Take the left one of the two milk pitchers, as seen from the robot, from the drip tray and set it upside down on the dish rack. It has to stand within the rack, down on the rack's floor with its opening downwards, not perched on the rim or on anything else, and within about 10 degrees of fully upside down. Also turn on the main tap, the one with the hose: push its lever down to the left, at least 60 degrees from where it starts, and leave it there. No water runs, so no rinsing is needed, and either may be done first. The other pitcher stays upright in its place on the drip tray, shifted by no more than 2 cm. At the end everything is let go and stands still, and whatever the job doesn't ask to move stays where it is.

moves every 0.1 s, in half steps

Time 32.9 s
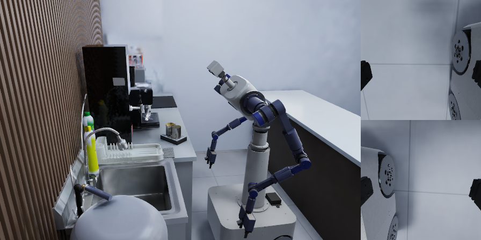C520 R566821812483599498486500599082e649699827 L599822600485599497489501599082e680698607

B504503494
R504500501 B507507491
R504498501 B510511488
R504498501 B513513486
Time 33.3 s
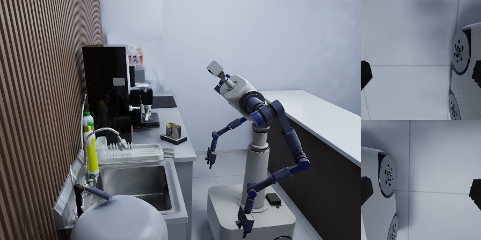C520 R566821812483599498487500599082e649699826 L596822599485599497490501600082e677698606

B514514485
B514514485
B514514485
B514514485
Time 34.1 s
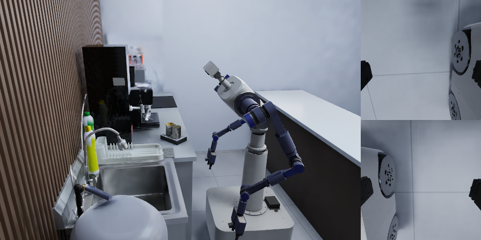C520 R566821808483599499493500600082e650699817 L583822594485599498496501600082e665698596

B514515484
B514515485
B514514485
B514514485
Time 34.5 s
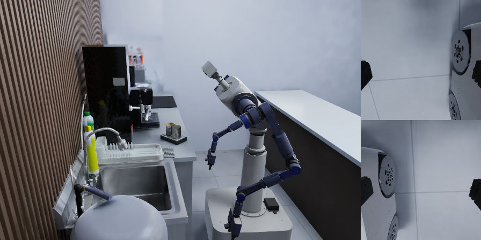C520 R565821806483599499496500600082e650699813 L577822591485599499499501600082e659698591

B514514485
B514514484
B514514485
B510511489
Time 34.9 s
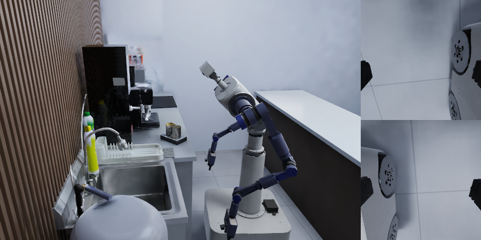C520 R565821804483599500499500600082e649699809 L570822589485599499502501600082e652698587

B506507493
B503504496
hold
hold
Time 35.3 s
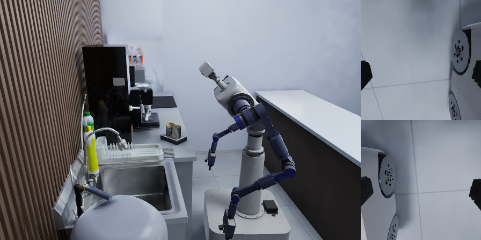C520 R565821804483599500499500600082e650699807 L569822589485599499503501600082e651697585

hold
hold
R494482480500488502500 L488474500500500506500
R488462460502478504500 L476450500500498514500
R484438432502462506500 L462416500500498522500
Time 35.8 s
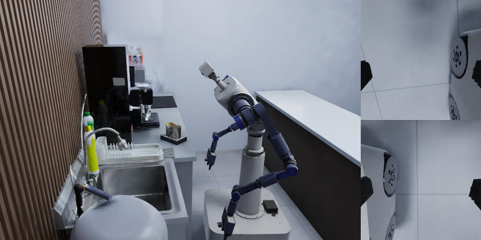C520 R563815797481598498487499599082e651698808 L564814588478598499502502600082e654695586

R480420410502450508500 L450390500500498528500
R478414406502446510500 L448382500500496530500
R478414408502446510500 L450382500498496532500
R480416408502446510500 L450384500498498532500
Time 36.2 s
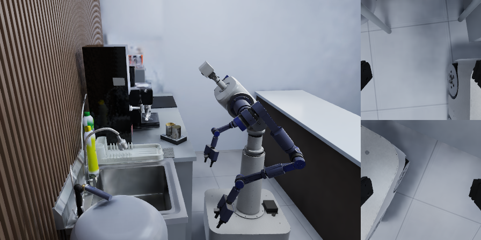C520 R559797777476597492450495586082e652695812 L552789589456590498500503600082e663685590

R478416408502446510500 L448384502500498532500
R476416410502446510500 L448382500500496532500
R476416410502448510500 L448382500500496532500
R476414408502448510500 L448382502500496532500
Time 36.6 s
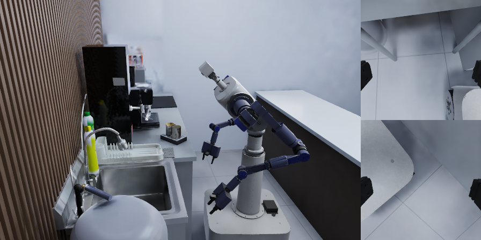C520 R555780758475595483420489559082e647699815 L540764589435576496497502600082e670678596

R476412406502446510500 L448382500500496532500
R474410410508448510500 L448382500500498532500
R470406414512450510500 L446382500498498532500
R470408436526460512500 L446382500498496532500
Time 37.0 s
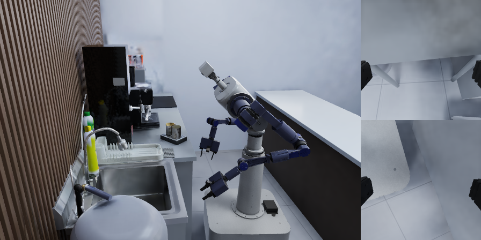C520 R551761741475595483405479523082e635707807 L529738588419558494494502600082e672674603

R470412460538470516500 L446380500500496532500
R474420478544478516500 L446380500500498532500
R476430492546484516500 L444382500500498530500
R478434498548486518500e446514434 L434388500500496528500
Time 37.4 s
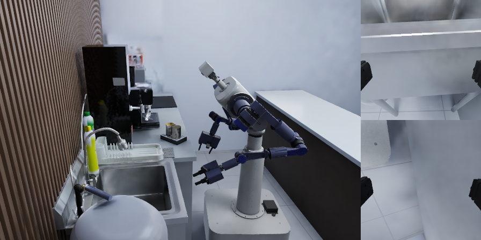C520 R546745737465593511406465497082e625711788 L517713588408539492492501600082e669677608

R478436498548486518500e446512444 L424392500500496528500
R478438498548486518500 L400422498500498520500
R480440500550486518500 L382450496500500514500
R480440500550486518500 L370472494500500508487
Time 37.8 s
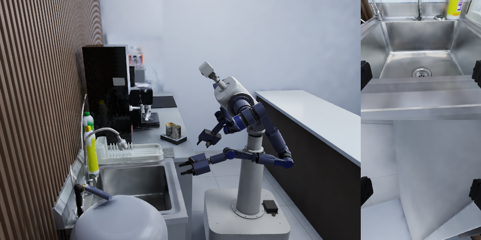C520 R541732738451578539413459472082e615713778 L495699588404527491490499600079e650697606

R480440498548486518500 L368490494500500502487
R482440500548486518500e494492466 L366494494500500500479
R482440500550486518500e508490470 L366496494500500500484
R484442498550486516500 L366498492498500500478
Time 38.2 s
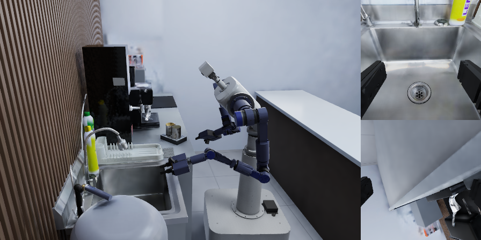C520 R538721738439556556421462451082e612712772 L471700587404528491491499600058e621715599

R482440500548486516500 L368500492498500500483
R480438500548486518500e502498498 L368498492500500500478
R480436500550486518500e510498504 L368500494500500500483
R480438496550486516500 L368498494500500500478
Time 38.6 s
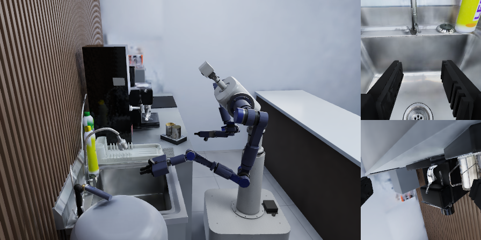C520 R533706738426521564433478430082e610712771 L440702586405529491491500600026e588719594

R474436492548484518500 L368498494500500498483
R442452466542482512500 L368498492500500498478
R414470442534482506500 L368498492502500500483
R408492436520488498500e460494458 L380498494
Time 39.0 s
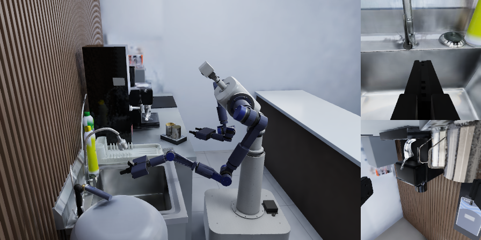C520 R522698731418498557443494418082e603714772 L415703585405531491491499600000e565716593

R414508438508492494500e466488448 L392498494500500500500
R434510450502494494500 L418498496
R452508464502496496500 L438496496
R476504480 L468498498
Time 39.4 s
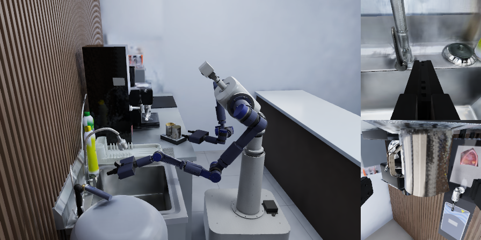C520 R507700720415499553447501415082e596712763 L396703584405531492491499600000e549710592

R494500494 L492496500
hold
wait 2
L488502496
L476504494
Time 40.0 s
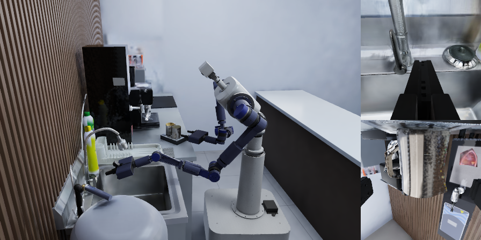C520 R507700720415499553447501415082e596711762 L394704584405531492491499600000e546709592

L466506492
L460506490500500498500
L458506490
L456504490
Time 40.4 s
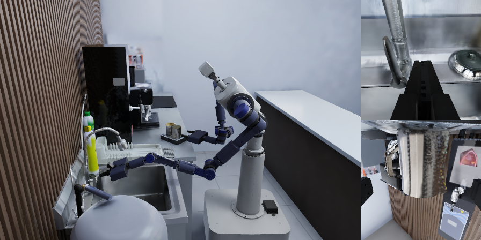C520 R507700720415499553447501415082e596711762 L386706582406532492491500600000e540705591

L458504490
L458504488
L470502476
L482500464
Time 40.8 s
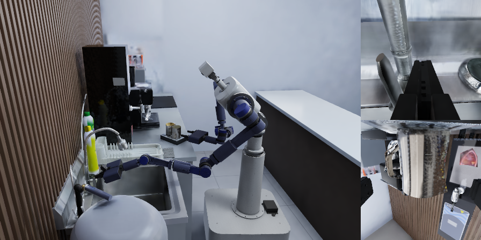C520 R507700720416499554446501416082e596711762 L379707578406532492491499600000e534701589

L494500458
L500498456
L504502456
L504508456
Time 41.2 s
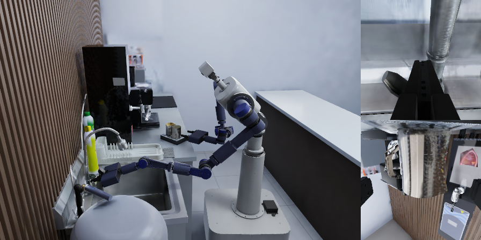C520 R507700720416499554446501416082e596711762 L379707569405531492491499600000e534700584

L504518460
L504524462
L504522472
L502520480
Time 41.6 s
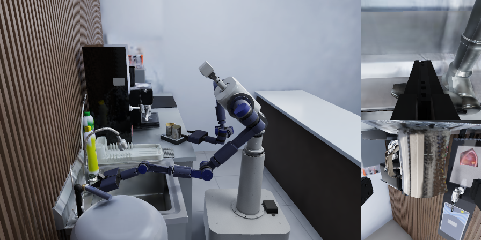C520 R507700720416499554446501416082e596711762 L379711562405531491491499600000e535699579

L500510492
hold
hold
hold
R488502508 L514488500
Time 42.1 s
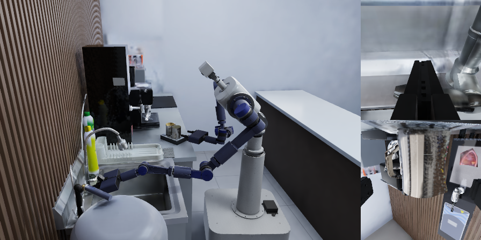C520 R507700720415500553447501415082e596712763 L380711561405531491491499600000e536700579

R478504514 L528476502
R468506520500498500500 L552468504
R462508524 L570462506
R460508526 L578464506500500498540
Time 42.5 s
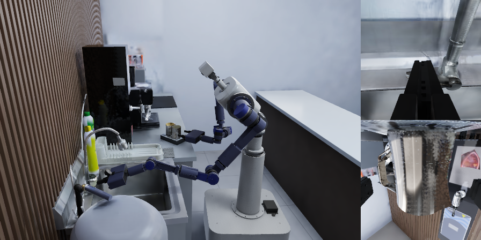C520 R500701724415500553447500415082e593713766 L391703562405531491491499600005e544705576

R460506524500498500500 L580466506500500498540
R464506522 L580468506500500500540
R468506522 L580470508500500500540
R476504516 L562476506500500500538
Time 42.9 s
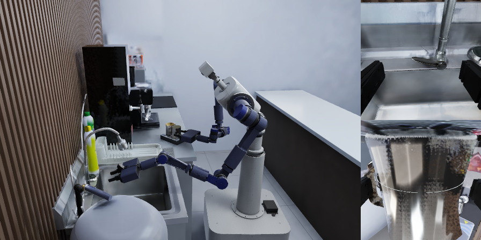C520 R493702729414500552448500414082e590714769 L407696564405531492491499600068e555710574

R482504512 L546482504500500500522
R490502506500498500460 L524492502500500500506
R498500502500498500460 L506500500
R500500500500500500460
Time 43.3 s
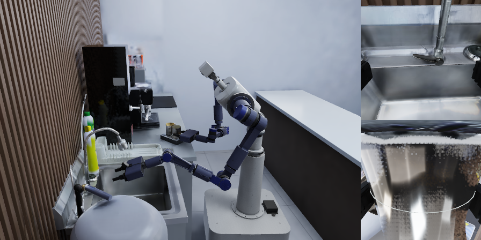C520 R491703730414500551449500414068e589715770 L412694564405531492491499600082e559711574

R500500500500500500460
R500500500500500500460
R500500500500500498460
hold
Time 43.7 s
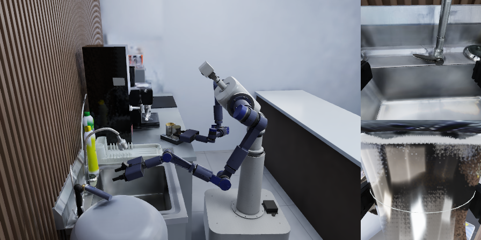C520 R491702730414500551449500414068e589714770 L412694564405531492491499600082e559711574

hold
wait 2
R504472496496500504490
R506444494492500506490
R502440484474498514490
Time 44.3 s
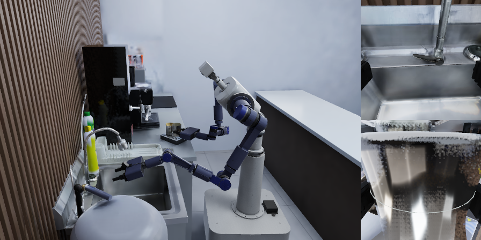C520 R492696729414500551449493414068e588714769 L412694564405531492491499600082e559711574

R496446476458494522490
R492464474454492524490
R488482474452492526490
R486490476452492526490
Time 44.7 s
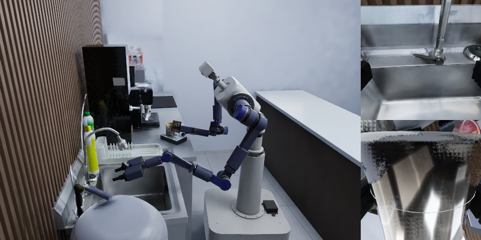C520 R490690724411501546459454421068e585713767 L412694564405531492491499600082e559711574

R488490476454492524490
R488490476454492524490
R488488476454492526490
R488488474454492526490
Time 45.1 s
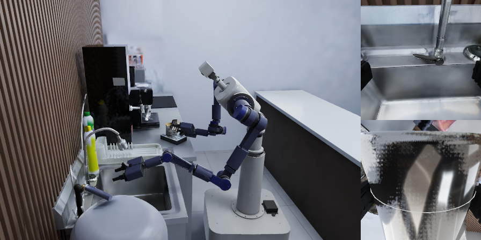C520 R487688719409499541475423442068e582713767 L412694564405531492491499600082e559711574

R486488474454490524490
R484488474454490524490
R484490474452492524490
R474494470450492518490
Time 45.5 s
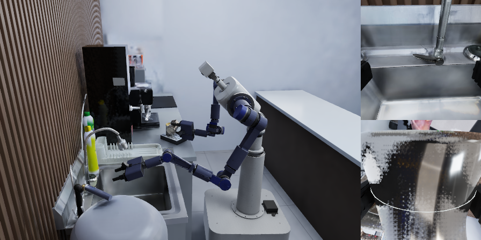C520 R484686713406497535493404474068e578712766 L412694564405531492491499600082e559711574

R466496468450490514490
R464496468450490512490
R464498468450488512490
R462498468448488512490
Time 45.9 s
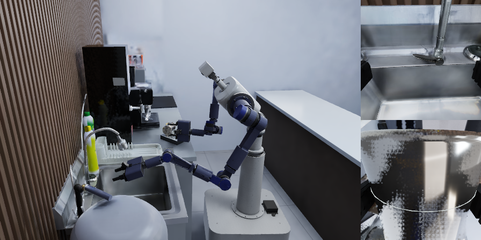C520 R476686705404500527504401513068e574711764 L412694564405531492491499600082e559711574

R462498468448490512490
R464498468450490512490
R464498468450488512490
R464498468450488512490
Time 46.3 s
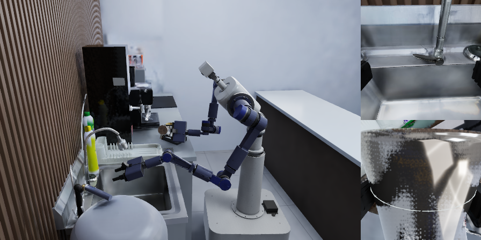C520 R468686699402500519510415551068e570709762 L412694564405531492491499600082e559711574

R464498468450490512490
R464498468448490512490
R462496468448488512490
R458502466450488510490
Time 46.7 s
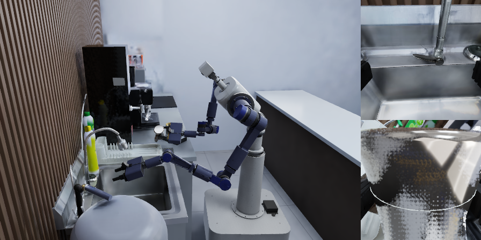C520 R460686692401498511510443581068e565708761 L412694564405531492491499600082e559711574

R454508464450488508490
R444518460450484502490
R434528458450482498490
R438528462454482498490
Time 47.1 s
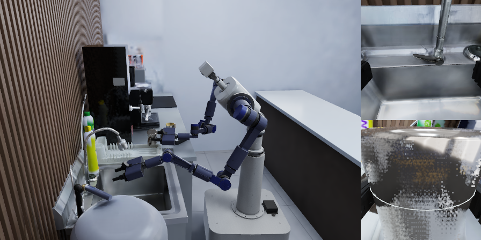C520 R450690684400499502502475597068e560705760 L412694564405531492491499600082e559711574

R444526466460484498490
R456520474470488498490
R468514482480492498490
R484506490490496500490
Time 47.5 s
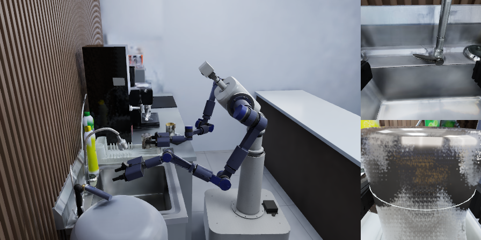C520 R440695678400500492492499600068e555703760 L412694564405531492491499600082e559711574

R496500498
hold
hold
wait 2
R500510500
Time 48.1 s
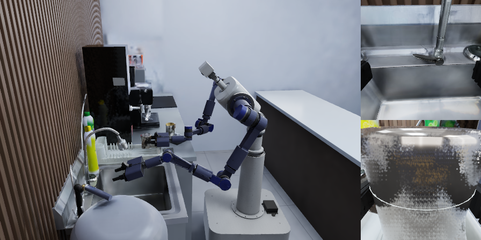C520 R440695678400500492492499600068e555703760 L412694564405531492491499600082e559711574

R500522500
R500528498
R500530498
R500526500
